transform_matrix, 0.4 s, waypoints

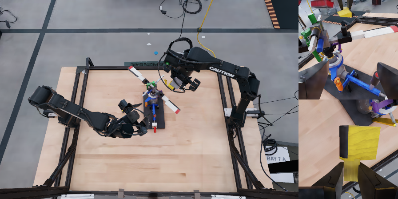R 156 -127 216, 14 14 -98, 56 80 20, 17. L 3 42 211, 65 -67 -36, -76 -59 -27, 57. Camera -300 -2 1023, 40 2 -92, 1 -100 -2
right matrix: -0.814 0.563 0.143 0.156 0.580 0.802 0.142 -0.127 -0.035 0.199 -0.979 0.216; gripper: 0.017
left matrix: 0.030 -0.762 0.647 0.003 -0.448 -0.589 -0.673 0.042 0.894 -0.270 -0.359 0.211; gripper: 0.057

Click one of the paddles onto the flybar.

right matrix: -0.666 0.733 0.137 0.063 0.741 0.629 0.235 -0.067 0.086 0.258 -0.962 0.240; gripper: 0.000
